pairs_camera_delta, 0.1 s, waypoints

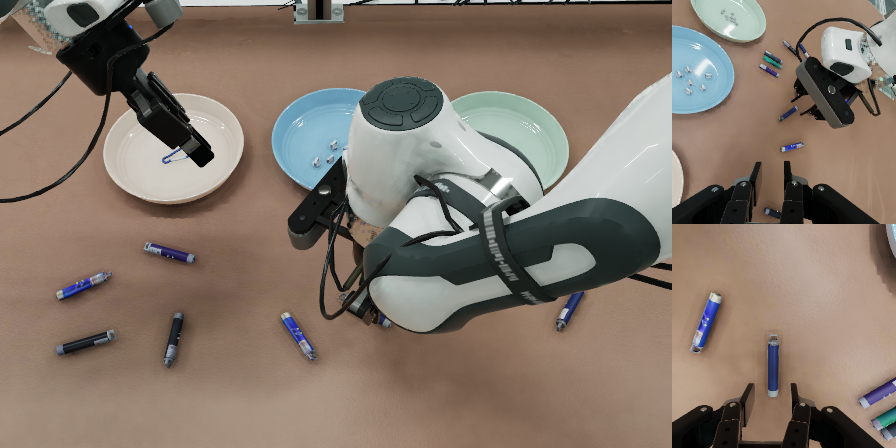R 54 96 908, -1 56 83, 55 -69 47, 39. L -152 -82 824, 58 65 49, 25 43 -87, 25. Camera 854, 1 -55 -83

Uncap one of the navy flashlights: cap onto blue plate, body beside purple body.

R: position x=-10 y=+5 z=+18 rotation rx=+0.1 ry=+0.1 rz=+0.5 grip=+1 | L: position x=+0 y=+0 z=+0 rotation rx=+0.0 ry=-0.1 rz=+0.0 grip=+1
